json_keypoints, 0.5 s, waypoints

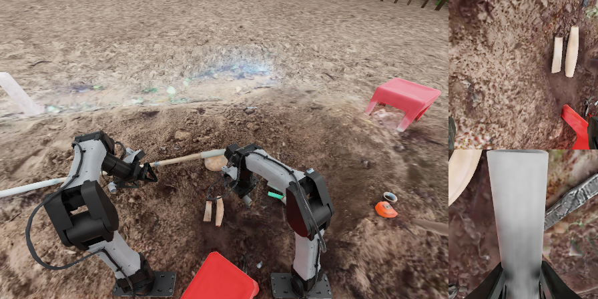R 301 -77 115, -5 -2 -100, 65 -76 -2, 26. L 299 303 201, 7 -50 -86, -3 -86 50, 96. Camera -90 8 835, 66 -1 -75, 1 -100 2
{"right": {"points": [306.6, -73.8, 235.0, 285.6, -59.2, 115.6, 315.4, -94.0, 114.9]}, "left": {"points": [290.3, 362.8, 304.6, 297.0, 252.5, 230.2, 300.0, 352.6, 172.1]}}

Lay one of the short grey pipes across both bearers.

{"right": {"points": [290.4, -8.4, 213.5, 276.9, -7.2, 92.7, 315.1, -14.7, 94.7]}, "left": {"points": [290.2, 362.7, 304.6, 297.1, 252.4, 230.2, 300.0, 352.7, 172.1]}}
